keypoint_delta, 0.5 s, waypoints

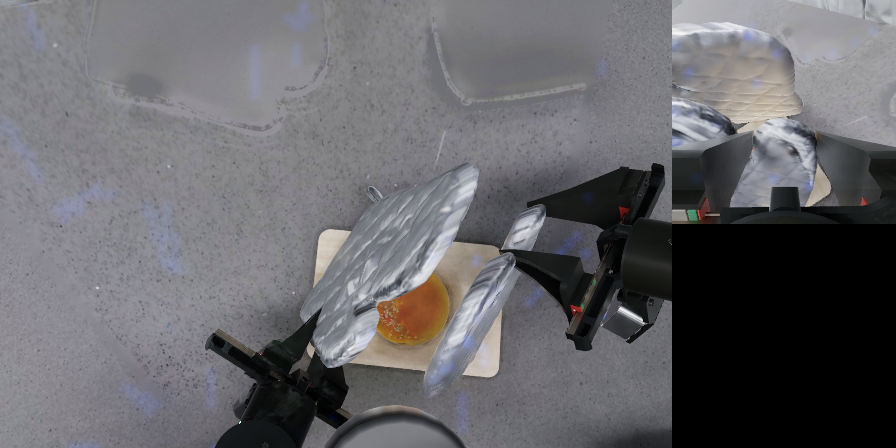R 163 512 89, -73 61 30, 55 27 79, 54. L -12 599 17, 35 50 79, 81 26 -53, 11. Camera 723, 0 98 18, 100 0 0

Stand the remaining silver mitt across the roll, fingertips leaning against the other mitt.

R498506503504497516488488494 L506512498493498504512503493
